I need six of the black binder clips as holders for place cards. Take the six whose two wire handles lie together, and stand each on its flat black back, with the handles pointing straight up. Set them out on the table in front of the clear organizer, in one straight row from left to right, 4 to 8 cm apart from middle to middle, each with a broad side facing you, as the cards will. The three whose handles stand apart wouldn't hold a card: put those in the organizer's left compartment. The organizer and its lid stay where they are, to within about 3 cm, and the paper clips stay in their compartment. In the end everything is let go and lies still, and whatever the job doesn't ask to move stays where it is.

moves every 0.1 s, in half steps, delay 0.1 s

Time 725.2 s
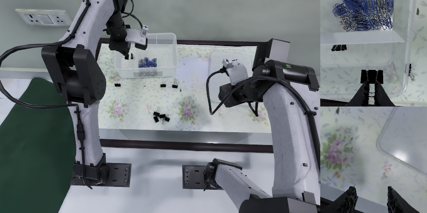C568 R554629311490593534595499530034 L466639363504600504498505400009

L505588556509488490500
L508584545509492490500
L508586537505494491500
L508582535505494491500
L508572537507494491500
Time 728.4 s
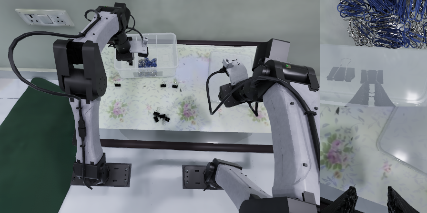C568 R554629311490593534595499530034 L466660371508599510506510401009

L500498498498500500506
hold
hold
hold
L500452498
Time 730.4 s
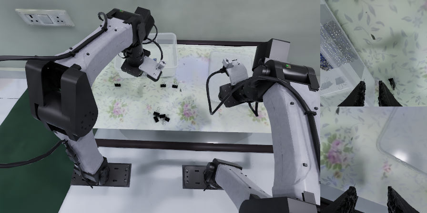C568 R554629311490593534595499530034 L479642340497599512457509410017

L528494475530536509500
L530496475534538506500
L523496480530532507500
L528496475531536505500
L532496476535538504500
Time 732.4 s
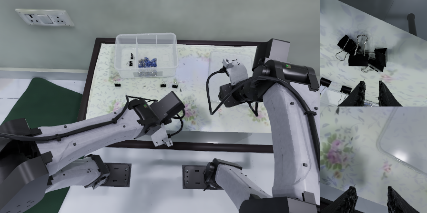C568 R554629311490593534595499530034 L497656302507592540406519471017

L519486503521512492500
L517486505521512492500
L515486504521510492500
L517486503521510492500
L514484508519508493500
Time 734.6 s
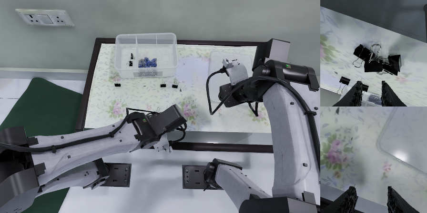C568 R554629311490593534595499530034 L501657300515586549404525485022

L500518500496494501500
L498512500498494500500
L496514499496494501500
L496514499496496503500
L496514499496496503500
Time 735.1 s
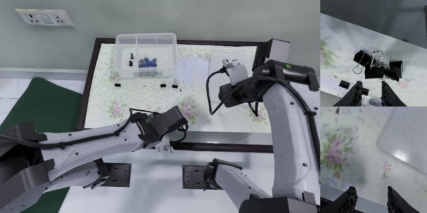C568 R554629311490593534595499530034 L502658300515586549404525485022

L498522498
L502526500
L504526501
L506522501
L509518503
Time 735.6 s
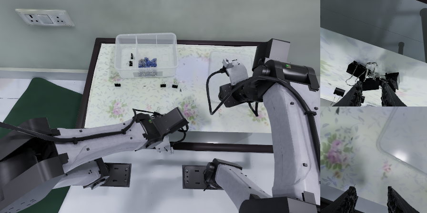C568 R554629311490593534595499530034 L502662300512587547404523483022

L509516503
L508518501
L506514501
L504510499
L502504500
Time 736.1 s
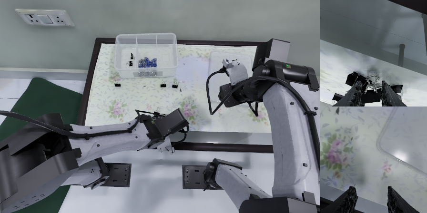C568 R554629311490593534595499530034 L503666300513587547404523483022

hold
hold
hold
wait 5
L500500500500500500485
L500500500500500500485
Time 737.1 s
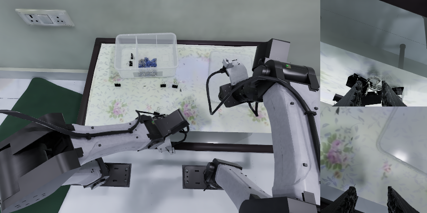C568 R554629311490593534595499530034 L503666300513587548404524483018

L500500500500500500493
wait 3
L496486499
L492472499
L486446498
L481420497
L488428500
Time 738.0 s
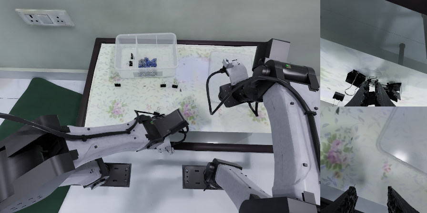C568 R554629311490593534595499530034 L502663300513587548404524483009

L492450501
L489478498
L489486498
L496484499
L498482500
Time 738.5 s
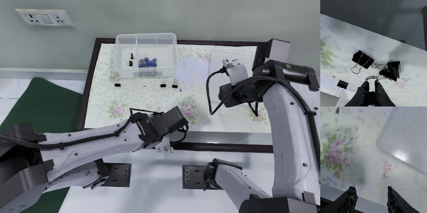C568 R554629311490593534595499530034 L501658299513587548404524483009

L500482502
L503482504
L502490502
hold
hold
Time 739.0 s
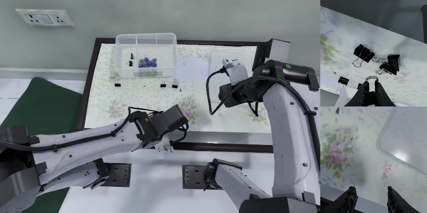C568 R554629311490593534595499530034 L501656300513586548405524483009

hold
hold
R488508502489510496506 L499500504491486497500
R478514502476522492506 L495500507483472497500
R470522501466532492500 L491500510477460494500
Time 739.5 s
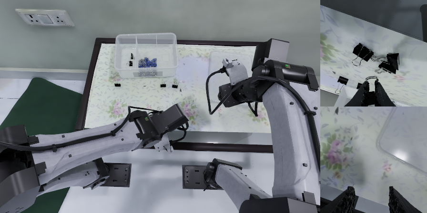C568 R554629311491594534596499529037 L501655300513587548404524482009

R474522500462540490500 L486512502471456495500
R480518499460544489500 L479522494467452496500
R479514495460546489500 L480522491465452496500
R479516494458546491500 L482522491466450494500
R476518488456546491500 L483520493466450492500
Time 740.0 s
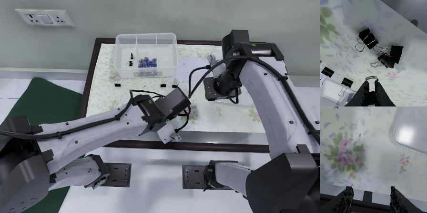C568 R545635313498599512599501511039 L500652304507592539415526454009

R475518486454544494500 L482520491466450490500
R473516484452544494500 L484520491465450488500
R470516481453542498500 L488520488467452485500
R466516479451542500500 L490520488467452485500
R461514476450540504500 L492518489469452483500
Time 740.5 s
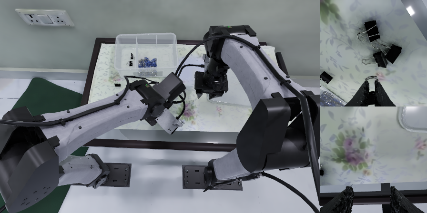C568 R539639315500599489599498486039 L498652306507596526435524428009

R455514475449540509500 L492516491468450481500
R465506474461530509500 L494516491470450481500
R475498472471518507500 L497516492472452478500
R483490472478510504500 L497516494474452476500
R488490478482506503500 L497514496473452474500
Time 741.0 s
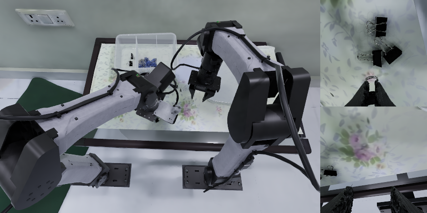C568 R535643315493596473595498469039 L496652308513598517462520410009

R488492480484504503500 L499514496477452471500
R490492479484502503500 L502514498479452471500
R493494481486502502500 L501512496482452469500
R495496485488500500500 L503508504486452466500
R498498488492500499500 L504502510492452463500
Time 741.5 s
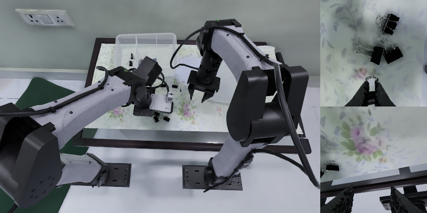C568 R533642313492595469594498467039 L493653309521597510489513401009

R499498494 L507500515496452462500
L507500517498454462500
L507500519499454460500
L506500523501454459500
L507498527503454459500
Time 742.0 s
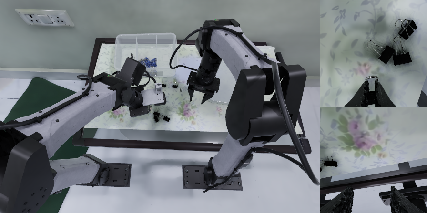C568 R533641312492593466594496467039 L490652311534593516520509403009

L505494532507454460500
L504492536511454460500
L501490540513454459500
L499490543515454459500
L496488549520454460500
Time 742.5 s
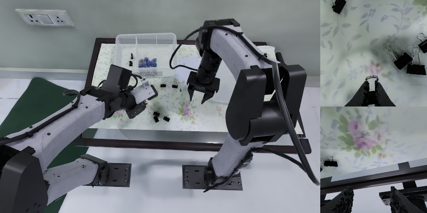C568 R533641312492594466594496467039 L486653316544584531552505415009

L495486552522456462500
L492482558526456463500
L486478563530454462500
L481476566533454466500
L475472569535452468500
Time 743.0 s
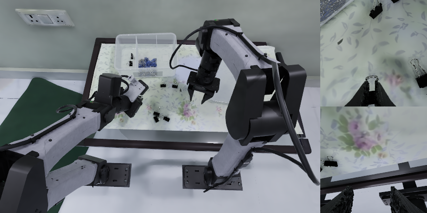C568 R533641312492594466594496467040 L482654322546573550574500433009

L472470574540452471500
L468472574540450473500
L464478573540450475500
L460474572543448476500
L458466572545448478500
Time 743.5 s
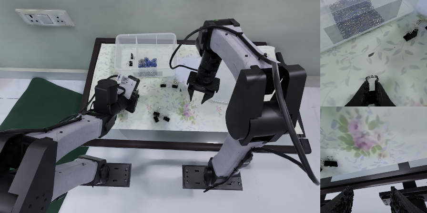C568 R533641312492594466594496467040 L476655332538559571589499454009

L455458571549446479500
L455454571552448483500
L452452565554448483500
L467448546546462486500
L480458528538474487500
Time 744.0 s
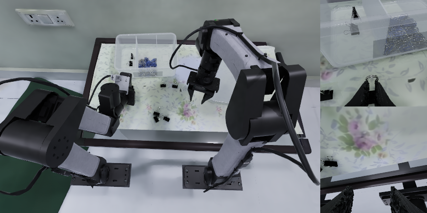C568 R533641312492594466594496467040 L468657343517545588598500481009

L491468516531484489500
L495492507523490490500
L498500500517492491500
L500494500517494491500
L500488498517496491500
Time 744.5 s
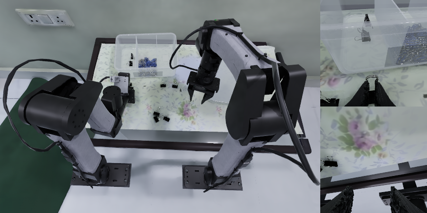C568 R533641312492594466594496467040 L466658346511537592599500488009

L500492498515496493500
L499498496513496494500
L499502494511496494500
L499502492507496495500
L499502492505496495500
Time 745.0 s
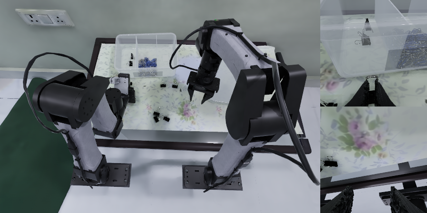C568 R533641312492594466594496467040 L466658347512532594599499488009

L500502490503496495500
L500502490503496495500
L498502490
L498502490
L498502490
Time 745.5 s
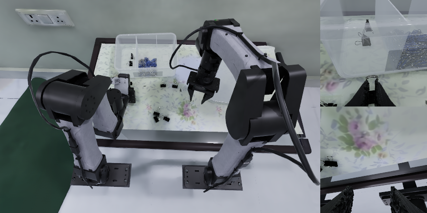C568 R533641312492594466594496467040 L466658347511530595599499489009

L498502490
L499500494
hold
hold
hold
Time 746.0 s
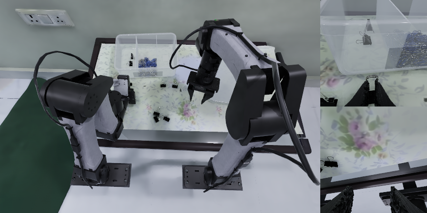C568 R533641312492594466594496467040 L466659346510530595599497490009

R471504497 L500500500498500500530
R442510494 L500500500498500500530
R424512493 L502500500500500500517
R415522490
R415530490497508505500
